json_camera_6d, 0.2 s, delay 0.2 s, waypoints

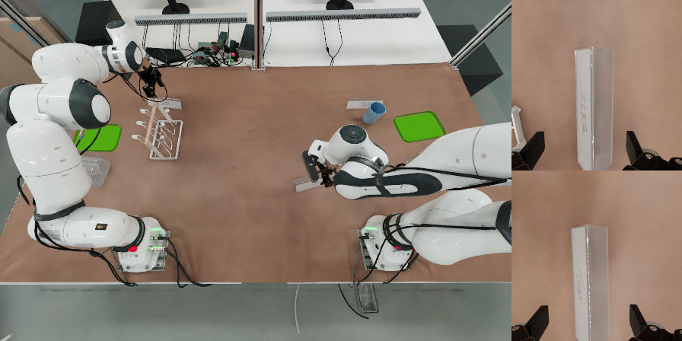R 281 17 888, 0 35 94, -27 -90 34, 88. L -519 -417 1066, 1 37 93, 13 -92 37, 89. Camera 936, -1 -35 -94
{"right": {"position": [0.281, 0.017, 0.888], "rotation": [-0.964, 0.250, -0.089, -0.265, -0.903, 0.338], "gripper": 0.088}, "left": {"position": [-0.519, -0.417, 1.066], "rotation": [-0.992, -0.115, 0.058, 0.128, -0.922, 0.366], "gripper": 0.089}}

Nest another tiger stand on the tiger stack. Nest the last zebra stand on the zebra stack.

{"right": {"position": [0.283, 0.042, 0.944], "rotation": [-0.963, 0.254, -0.086, -0.268, -0.900, 0.342], "gripper": 0.089}, "left": {"position": [-0.519, -0.403, 1.120], "rotation": [-0.992, -0.108, 0.058, 0.121, -0.930, 0.348], "gripper": 0.089}}
